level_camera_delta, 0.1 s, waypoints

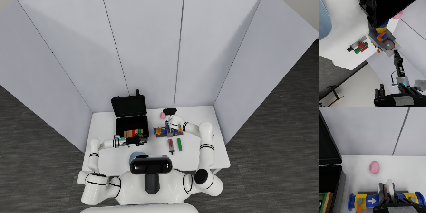R 61 1184 646, -6 86 51, 99 0 11, 10. L -129 1106 469, 94 25 24, -6 -58 81, 43. Camera 1376, -1 83 56, 100 2 0

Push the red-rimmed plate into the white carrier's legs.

R500504500499501501490 L501501500500500500501
